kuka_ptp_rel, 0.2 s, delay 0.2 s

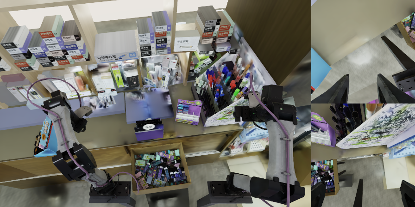R joints -12 74 90 -78 -7 -11, 277 -350 319, 49 1 -87, 1 -100 -1, 90. L joints 29 91 93 -88 2 56, 251 447 241, 8 2 -100, -44 -89 -5, 34. Camera -133 43 1016, 56 3 -83, 0 -100 -3

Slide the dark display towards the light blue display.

L: PTP_REL {A1 -5.92, A2 -1.62, A3 -1.65, A4 0.26, A5 -0.09, A6 -1.52}
L: GRIP(34.6)
